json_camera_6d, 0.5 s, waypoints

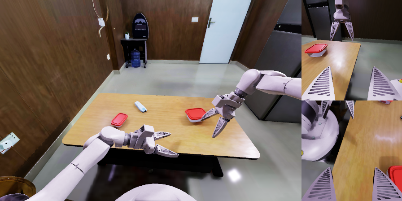R 337 158 719, -42 77 48, -15 -58 80, 119. L 116 234 651, 92 21 34, 16 58 -80, 119. Base. Camera 680, 0 -81 -58
{"right": {"position": [0.337, 0.158, 0.719], "rotation": [-0.896, -0.262, -0.358, -0.152, -0.577, 0.803], "gripper": 0.119}, "left": {"position": [0.116, 0.234, 0.651], "rotation": [0.368, -0.789, -0.493, 0.164, 0.577, -0.800], "gripper": 0.119}, "base": [0.000, 0.000, 0.000]}

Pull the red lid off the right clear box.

{"right": {"position": [0.337, 0.159, 0.719], "rotation": [-0.899, -0.258, -0.353, -0.152, -0.573, 0.805], "gripper": 0.119}, "left": {"position": [0.116, 0.234, 0.651], "rotation": [0.371, -0.794, -0.482, 0.172, 0.568, -0.805], "gripper": 0.119}, "base": [0.025, -0.001, 0.000]}
